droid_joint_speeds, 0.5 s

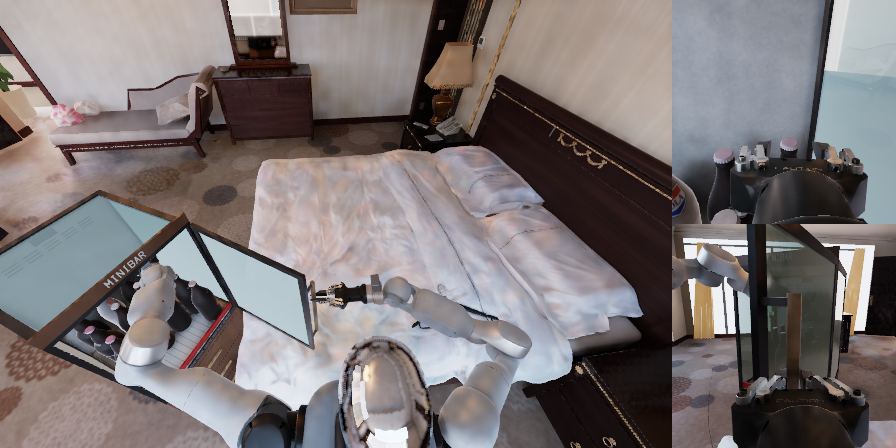R joints 6 46 -43 110 69 -11 -29, 387 152 419, -2 99 -14, 100 2 0, 17. L joints 124 25 -56 -49 -136 0 -22, 584 909 351, 56 72 -40, 79 -61 1, 56. Camera -68 73 1261, 70 0 -72, 1 -100 1

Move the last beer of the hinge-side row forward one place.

[0.00, 0.00, 0.00, 0.00, 0.00, 0.00, 0.00, 1.00, 0.00, 0.00, 0.00, 0.01, -0.01, 0.00, 0.00, 0.44]
